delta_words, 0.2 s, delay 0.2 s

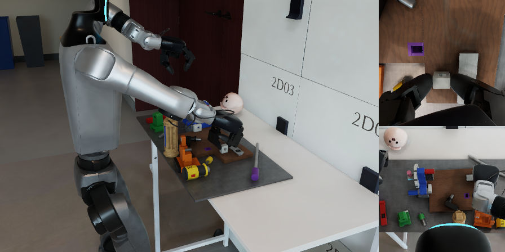R 108 478 938, -5 99 11, 90 0 43, 20, tips -15 71 126, -15 100 124, -50 44 59. L -33 314 1206, 17 99 2, 98 -17 12, 36, tips 11 61 124, 12 105 130, 46 41 54. Camera 514, 0 40 92, 100 -1 0

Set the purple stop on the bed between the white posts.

R right 9 up 1 near 13 tipnear 2 cw 2 tipright 1 close 20t500500500i500500500m500500500 L right 0 open 4t500501500i500499500
